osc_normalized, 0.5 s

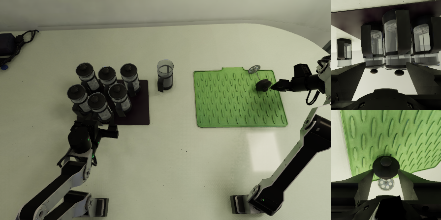R 452 -476 94, 37 38 -85, -16 92 35, 47. L 318 252 135, 92 -9 -39, 12 99 6, 82. Camera -4 6 867, 42 0 -91, -2 -100 -1

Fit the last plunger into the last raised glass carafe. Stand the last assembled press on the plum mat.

[0.000, 0.000, 0.000, 0.000, 0.000, 0.000, -0.10, 0.305, -0.734, -0.073, -0.016, 0.074, -0.117, -1.00]
